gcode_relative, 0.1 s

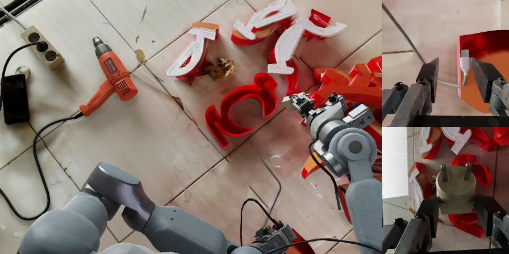R 589 -14 279, 43 48 -77, -22 -77 -60, 39. L 289 -153 103, 47 -23 -85, -43 -90 0, 37. Camera 111 34 1451, 24 13 -96, 49 -87 0

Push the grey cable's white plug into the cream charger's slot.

T1 G91 G1 X0.5 Y-0.8 Z0.2 A-0.2 B-0.1 C0.0 S0.0
T2 G91 G1 X-0.5 Y-2.4 Z-1.0 A-0.1 B0.0 C0.4 S36.2
